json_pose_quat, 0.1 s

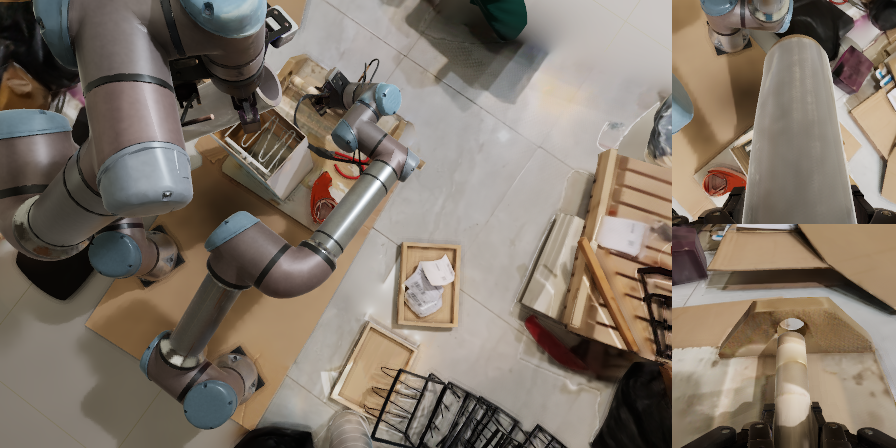R 683 340 62, -32 63 -71, 93 36 -9, 30. L 477 209 581, -9 17 -98, 33 94 13, 79. Camera 453 -96 1204, 5 7 -100, 82 -57 0
{"right": {"position": [0.683, 0.340, 0.062], "rotation": [0.337, -0.537, -0.752, -0.179], "gripper": 0.030}, "left": {"position": [0.477, 0.209, 0.581], "rotation": [0.059, -0.163, -0.982, -0.076], "gripper": 0.079}}

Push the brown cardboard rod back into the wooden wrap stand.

{"right": {"position": [0.684, 0.341, 0.067], "rotation": [0.336, -0.536, -0.753, -0.181], "gripper": 0.000}, "left": {"gripper": 0.038}}
